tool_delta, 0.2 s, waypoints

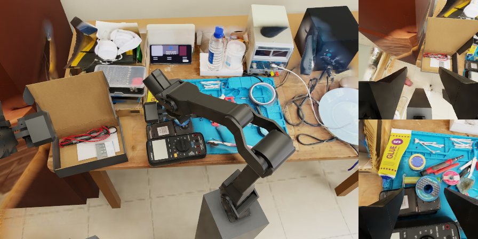R -8 781 532, 2 87 50, 99 -7 9, 68. L -346 546 309, -22 79 57, 93 0 37, 55. Camera 859, 0 84 54, 100 0 0

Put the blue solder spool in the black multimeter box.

R501504503499502501499 L500500500500500500501
